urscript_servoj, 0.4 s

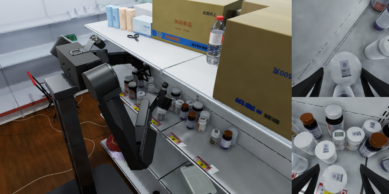R joints -9 29 31 -123 -23 -23 63, 400 -150 122, 73 26 -63, 31 -95 -2, 73. L joints 46 -39 -49 72 55 -33 -50, 541 199 81, 36 -51 -79, -82 -58 0, 65. Camera -298 -921 870, 49 67 -56, 81 -59 0
servoj([-0.1646, 0.5008, 0.5370, -2.1386, -0.4045, -0.4084, 1.0953]) # right
rq_move(70) # right
servoj([0.8038, -0.6730, -0.8504, 1.2503, 0.9552, -0.5836, -0.8729]) # left
rq_move(90) # left

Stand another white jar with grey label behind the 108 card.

servoj([-0.2154, 0.6177, 0.4175, -2.0951, -0.5697, -0.3557, 1.0913]) # right
rq_move(88) # right
servoj([0.8035, -0.6565, -0.8523, 1.2449, 0.9584, -0.5900, -0.8708]) # left
rq_move(88) # left
